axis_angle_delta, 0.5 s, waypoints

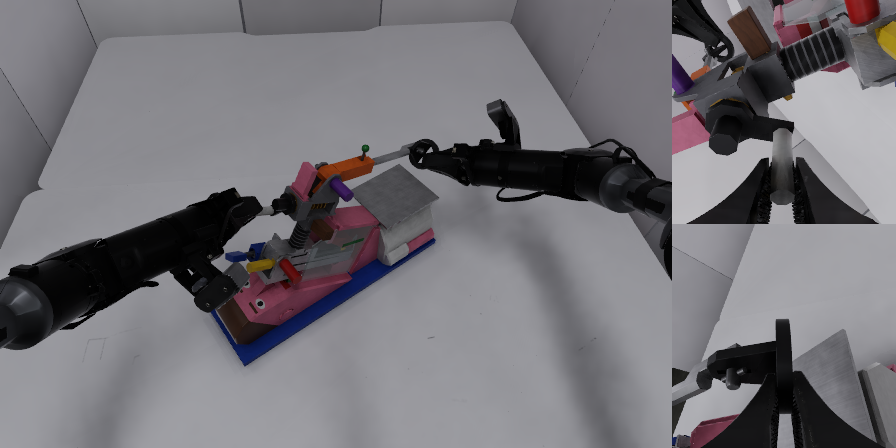R 543 -161 178, 55 76 -34, 31 -57 -76, 7. L 416 117 230, 68 -64 -37, 13 59 -79, 10. Camera 7 37 688, 63 -5 -77, -8 -100 0

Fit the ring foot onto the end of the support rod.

right position: -0.5 0.6 -0.3; rotation: 0.86 0.51 0.01 21.6; gripper: 0.0
left position: 0.0 0.0 0.0; rotation: -0.29 -0.36 -0.89 0.1; gripper: 0.0
